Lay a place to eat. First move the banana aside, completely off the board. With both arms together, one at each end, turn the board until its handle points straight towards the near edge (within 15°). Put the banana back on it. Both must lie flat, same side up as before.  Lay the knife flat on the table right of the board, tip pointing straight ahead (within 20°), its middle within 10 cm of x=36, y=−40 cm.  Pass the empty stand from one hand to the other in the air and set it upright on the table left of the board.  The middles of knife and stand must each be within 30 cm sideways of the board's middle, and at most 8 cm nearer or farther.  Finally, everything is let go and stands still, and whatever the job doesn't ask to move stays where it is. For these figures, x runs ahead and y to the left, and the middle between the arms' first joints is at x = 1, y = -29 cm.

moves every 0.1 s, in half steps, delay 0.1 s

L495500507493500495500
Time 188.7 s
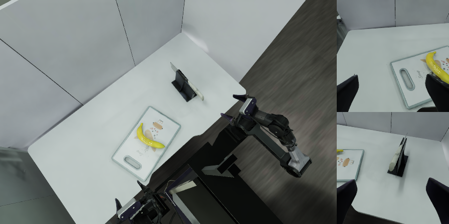C573 R572719323432544559561489578100 L462714235441553560576513563099

L491500514486500491500
L479500529476500482500
L469500541467500476500
L460502555464500472500
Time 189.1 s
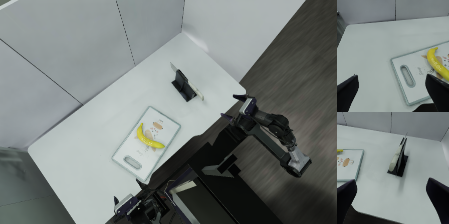C573 R572719323432544559561489578100 L459714238444563554577515562099

L456502564462500471500
L471516571470496473465
L488530576477494476465
L500532561484492483479
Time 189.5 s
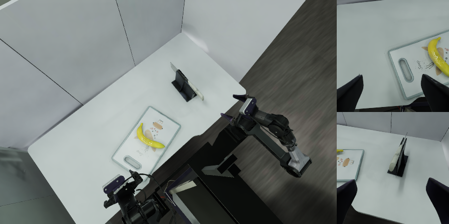C573 R572719323432544559561489578100 L454716248457581540580514559077

L509538555487488488500
L519542557491488487500
L527550562493486487500
L519538547496488491500
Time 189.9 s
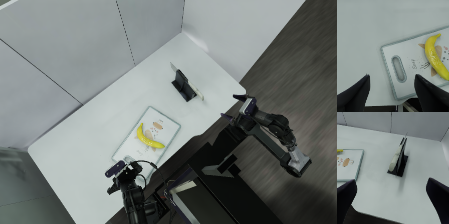C573 R572719323432544559561489578100 L456723258462587531578511562065

L522540551496490493500
L525546554494490491500
L531554563494490489500
L524540550496492493500
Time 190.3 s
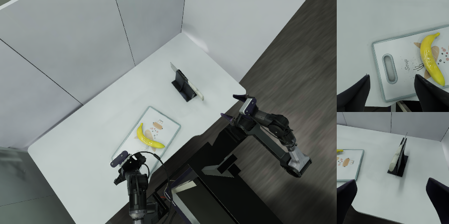C573 R572719323432544559561489578100 L459731265466591524574510567065

L525538554498492492500
L528540560498490490500
L532548569498490488500
L525536554498492490500
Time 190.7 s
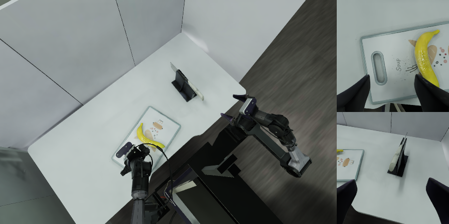C573 R572719323432544559561489578100 L463740274470594518571509570065

L527538554498492490500
L530538551498492488500
L533540553498492488500
L530534547498492488500
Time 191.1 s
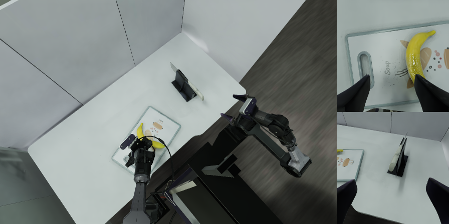C573 R572719323432544559561489578100 L466746281473595514568509573065

L526528538500494490500
L523524532500494492500
L520520527501496494500
L517516523499496494500
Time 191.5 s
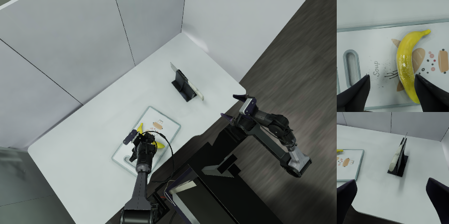C573 R572719323432544559561489578100 L469751287477597511566507575065

L516514521499496494500
L516512519
L516512517
L516512517501498496500
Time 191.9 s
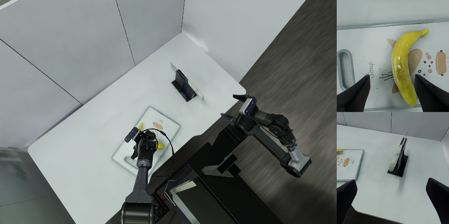C573 R572719323432544559561489578100 L470753289478597510564507576065

L513510514
L510506510
L510504508
L507502507
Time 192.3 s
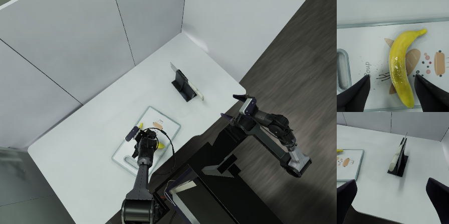C573 R572719323432544559561489578100 L470755290479597510564506576065

L507502507
L507502507
L507502505
L505500503
hold
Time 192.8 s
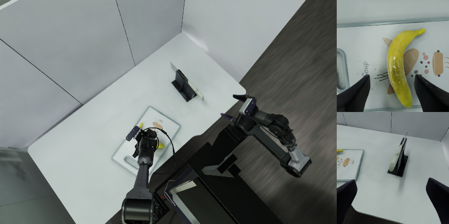C573 R572719323432544559561489578100 L471755291480597510564505577065

hold
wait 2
L499528504
L498554511
L494576513
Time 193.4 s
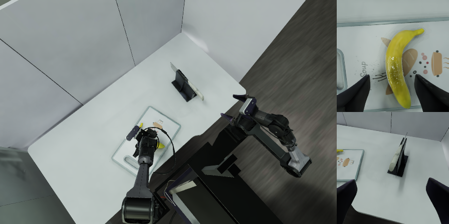C573 R572719323432544559561489578100 L472757292481598510563504577065

L490586512
L487566507
L487546505
L486534501
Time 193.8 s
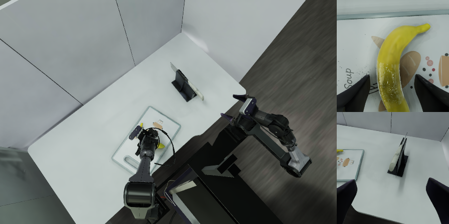C573 R572719323432544559561489578100 L472769295481598511564504577065

L487524496498500502460
L489514494498500502460
L488506492498500502470
L490504492498500502485
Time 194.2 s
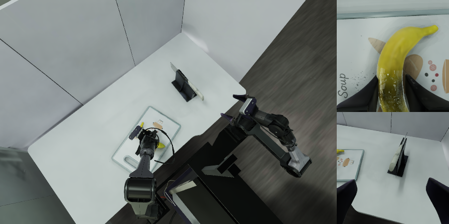C573 R572719323432544559561489578100 L471772296481598511563504577035

L490504492496500503486
L490504492496500503487
L492504491496500503487
L492480491
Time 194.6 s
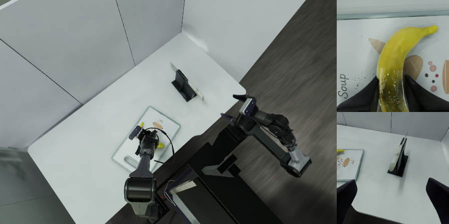C573 R572719323432544559561489578100 L471772296481597511563504577034

L494456491
L497434495
L502420500
L505438505
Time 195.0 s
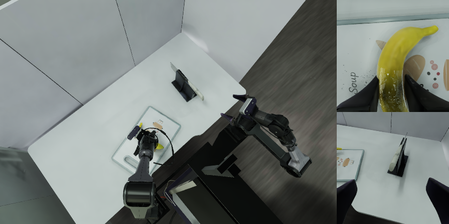C573 R572719323432544559561489578100 L470767294479597509564506577034

L505462505
L505480505
L505484505
L505486505
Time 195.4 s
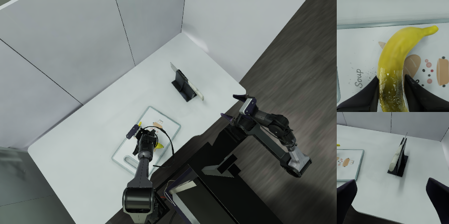C573 R572719323432544559561489578100 L470762294479597509563506577034

L503492504
L500496502
hold
hold
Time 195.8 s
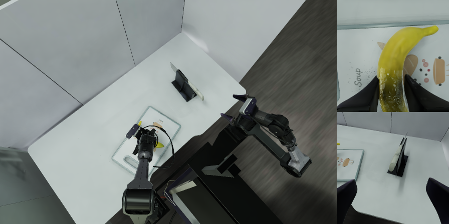C573 R572719323432544559561489578100 L470760295480597510563505577034

L483504485500502498490
L464508470497504496490
L446512454495504495490
L438516445495504493490
L436516445496504493490
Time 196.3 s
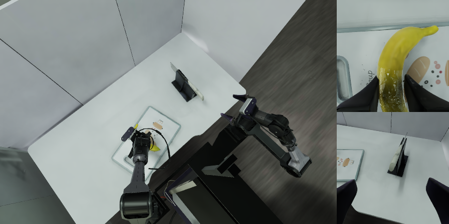C573 R572719323432544559561489578100 L464761289482598507564506577034

L455514460497504495490
L456514462
L449514457501502496490
L439516449
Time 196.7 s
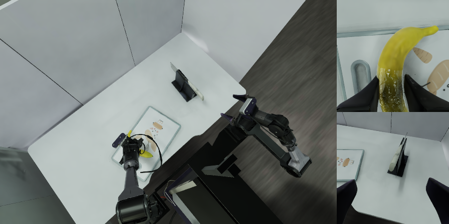C573 R572719323432544559561489578100 L455763282485599505565506576034

L453514460
L454512462504500497490
L447512458504498499490
L439514449504496499490
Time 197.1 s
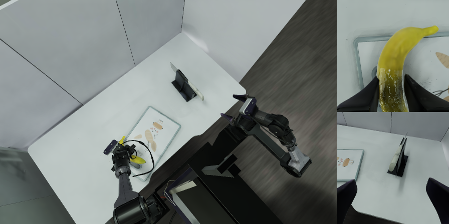C573 R572719323432544559561489578100 L446764274487599505564504577034

L453512460
L453512460504498501490
L447514458
L437516449505498503490
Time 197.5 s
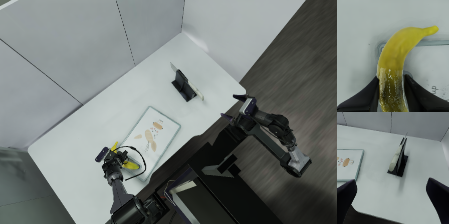C573 R572719323432544559561489578100 L437765267488599506562503578034

L452514463
L453516460503498504490
L448520455503498504490
L441522448503498505490
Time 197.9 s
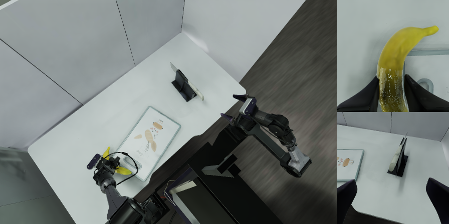C573 R572719323432544559561489578100 L427766260486599509561502579034

L453520458
L460522465501500504490
L466524470499500504490
L468526474
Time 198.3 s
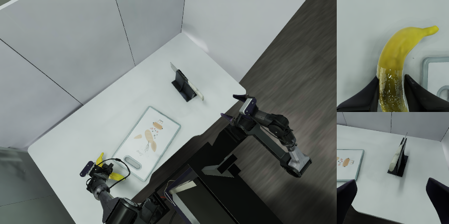C573 R572719323432544559561489578100 L420768253484598510560502580034

L469522480501500506490
L475518485
L479514488
L486518493
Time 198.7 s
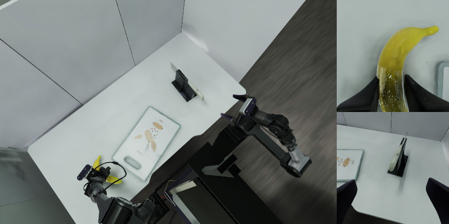C573 R572719323432544559561489578100 L416770249483598510561503580034

L489522496
L491524498
L493524497
L495522497
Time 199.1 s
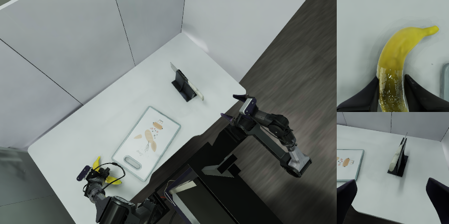C573 R572719323432544559561489578100 L415773249482598511561502579034

L497518496498498502523
L500514498498498500523
L503512495498498500516
L505512495
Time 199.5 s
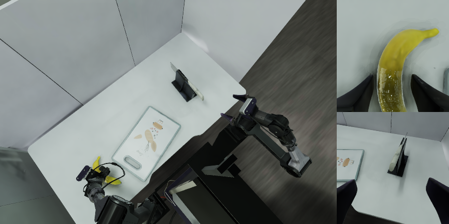C573 R572719323432544559561489578100 L413773249481598511560503580055

L505512495
L505512495
L505512495
L504508497
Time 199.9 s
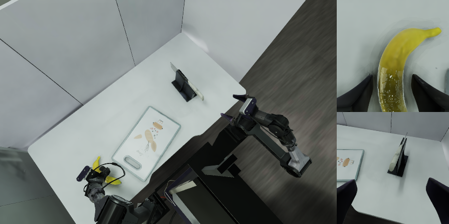C573 R572719323432544559561489578100 L413774249481598510559503580056

L502504500
hold
hold
hold
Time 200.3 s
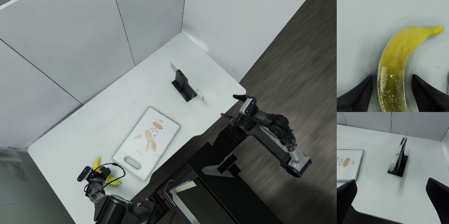C573 R572719323432544559561489578100 L414775248481598510559503580056

R495500505495500495500 L500490502
R490502510489500488500 L500482500
R478500523479500478500 L500464500
R469498531472500473500 L500446502
R458498543469500467500 L501436504
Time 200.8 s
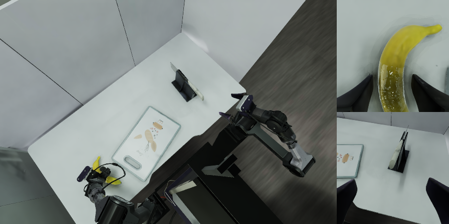C573 R570720325437554555561491579100 L414773248481598509560504580056

R450498549467500468500 L505436503500500498500
R438510539471494467460 L524444508496500491500
R431520532477492468460 L541452512491500484500
R435534511489488474460 L548464515490500482500
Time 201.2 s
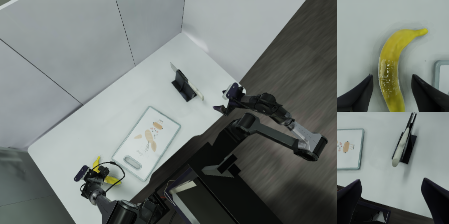C573 R562721330448576540556496583076 L416764249484598508560503580056

R438544488494482481460 L547472513488500482500
R443548470499480484460 L545476511491500484500
R462536481500486490464 L530480508494498489500
R463540479500486490480 L530484508494498491500
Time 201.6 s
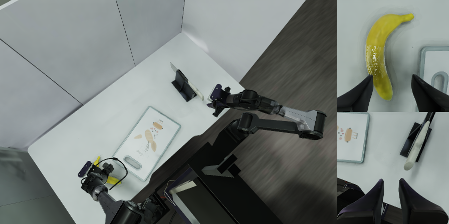C573 R552728328454584530547494588011 L424762251494600502560502580056

R456546474500482488500 L535484511494498489500
R448556463499476484500 L542484514491500487500
R460540475500482490500 L533486510494500489500
R460542473500482490500 L532488508494500489500
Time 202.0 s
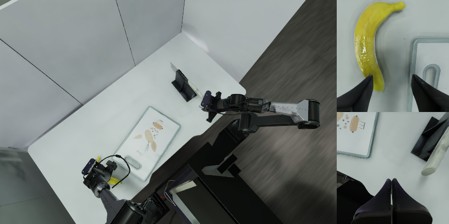C573 R546736322458588524537493593000 L429761253500600499560501580056

R457548468500480488500 L534490509493500487500
R449556461499476486500 L542492514491500485500
R460540473500482490500 L533492512494498489500
R458538474500482492500 L534498509493498487500
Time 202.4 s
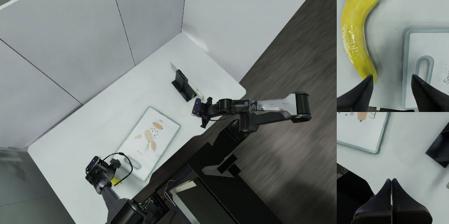C573 R540744317464592518527492596000 L435761254505600495560501580056

R449540467500480492500 L539502511491498485500
R441550461498476488500 L545504513491498484500
R453536470498480492500 L535502511493498485500
R455536470498480492500 L535504511493498485500
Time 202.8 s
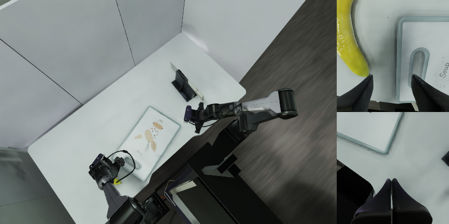C573 R534752312470594514516491598000 L440762256511599490561502579056

R457536468496480493500 L535504511493498485500
R455538466496480493500 L535504513493498485500
R459532469496482493500 L533504512495496487500
R466526474499486494500 L527502511496496489500
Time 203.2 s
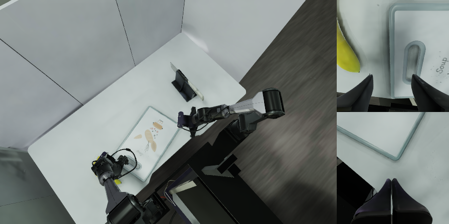C573 R529759307475596509505492600000 L445764257517598486561501579056

R471520479499488496500 L522502508496496491500
R477518484500490498500 L520500506496498491500
R479514488498492498500 L518498507498498490500
R479512488498492498500 L518498507498498492500
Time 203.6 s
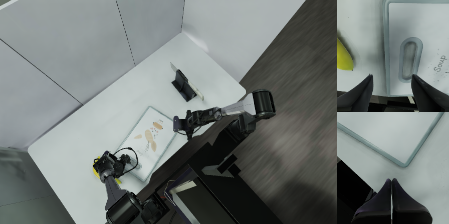C573 R525762304478597507500492600000 L447765258520597484560501580056

R481510487498494498500 L516498507498498492500
R481510487500494500500 L516498507498498492500
R484510489500494498500 L515498505498498492500
R486508493 L513496506499498494500
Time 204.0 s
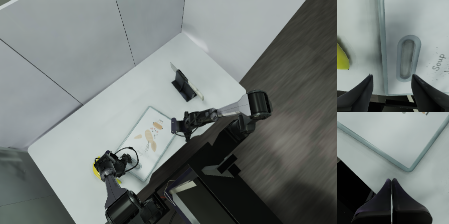C573 R523764302480598506497493600000 L449766258522596483560500580056

R489504496 L509494504
R493502497 L509494502
R495500497 L507494503
R495500497 L507494503
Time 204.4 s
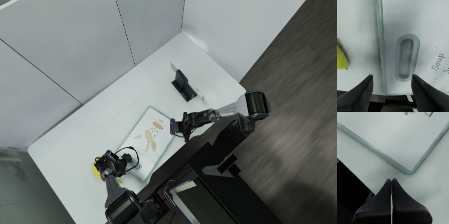C573 R522765302480598506496493600000 L450766258523596483560500580056

R496500499 L505496503
L504498501
hold
hold
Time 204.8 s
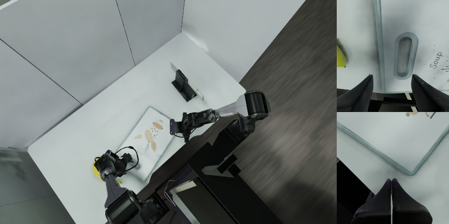C573 R522765302480598505495493600000 L450766259524595483559499580056

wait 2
R494520499500498502506 L497520496495500497500
R491538498 L495536493493500495500
R491546498 L493544493491500496500
R500534498 L489532498
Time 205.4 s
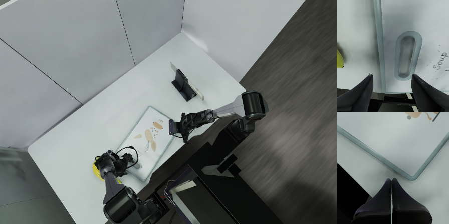C573 R520768301479598505495494600000 L451769258528594479559500581056

R504530499 L488528500
R506528499 L488526500
R508530500 L488526500
R508526500 L492526500
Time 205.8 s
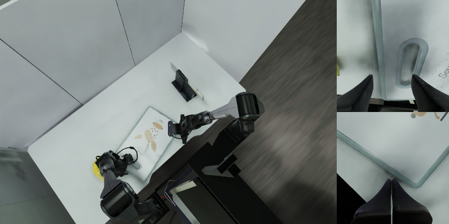C573 R519773301478597505494494600000 L451773258528593478559501581056

R508524500 L493524497
R508522500 L495524495
R509522502 L497522495
R509520502 L497520495
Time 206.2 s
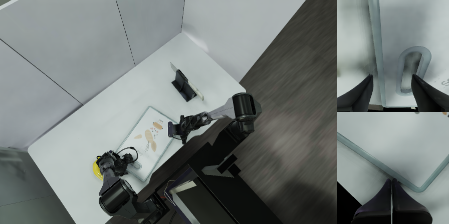C573 R519776301478597505494494600000 L450777258528594478559501581056

R509514502 L497514495502500500495
R509508502 L497510496502500500495
R509506502 L497508496502500500492
R509506502 L498508498502500502492
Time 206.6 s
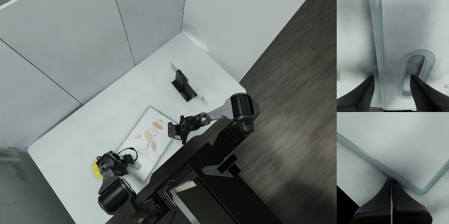C573 R519778301478598505494494600000 L450778258528593478559501581051

R509506502 L498508498502500502492
R509506502 L500508498500500502492
R509506502 L502508498500500500492
R509506502 L499508496500500500492
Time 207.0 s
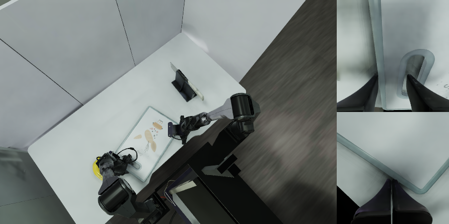C573 R519778301478597505494494600000 L450778258528593478559501581039

R509504502 L499508496500502500492
R509504502 L499508496500502500492
R509504502 L499508496500502500495
R509506502 L499508496500502500495
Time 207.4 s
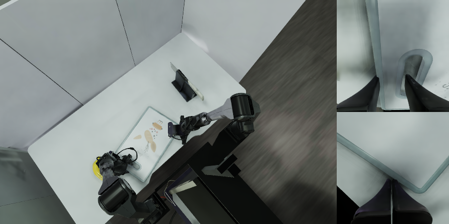C573 R519778301478597505494494600000 L450778258528593478558501581036

R509506502 L499508496500502500506
R509504502 L499508496
R509504502 L499508496
R509504502 L499508496
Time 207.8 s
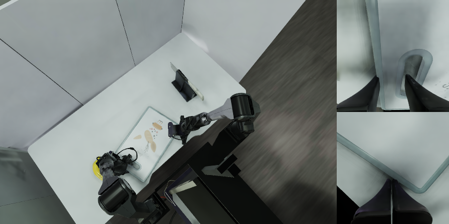C573 R519778301478597505494494600000 L450778258528593478558501581036

R509504502 L499508496
R509504502 L499508496
R509504502 L499508496
R509504502 L499508496
R500500518500506498500 L504496499500498500500
R492494534500512498500 L507486505498494502500
R483494558500520500500 L515484513498488502500
R473494579500526500500 L521480522496482503500
R474494562500520502500 L516480517498486502500
R472494565500520502500 L520482520498486500500
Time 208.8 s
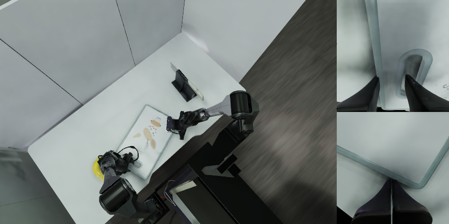C573 R517778309479597507504494600000 L451777260529593479552503585036

R469494571500522502500 L525482524500482500500
R474494562500518502500 L522482520500486500500
R468494567501518504500 L525484522500484498500
R465494572501520504500 L529486525500480498500
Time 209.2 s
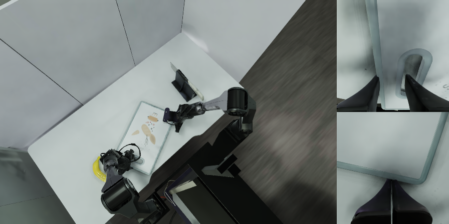C573 R514778318479597509515494599000 L454776263530593481543504590036

R469494561501516504500 L525486522502484500500
R466494564501516504500 L529486523502480500500
R459494569501516506500 L533488524502478500500
R465494558501514504500 L529490521502482500500
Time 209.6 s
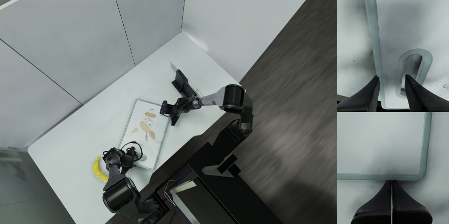C573 R509778328479597512524494597000 L457776266533593484531505595036

R459494559501512506500 L535490522504478499500
R453494562501512506500 L541490520504472499500
R459494553501510506500 L534490518502478500500
R451494552501510506500 L540490519502474500500
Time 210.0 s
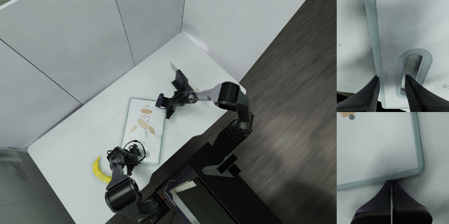C573 R503778337478596514531494595000 L462776269535593489516505599036

R443492554501508506500 L547490519504468499500
R452492544501506506500 L540490515504474499500
R447494539504504509500 L546490515504470499500
R438494539505504513500 L554490518504466499500
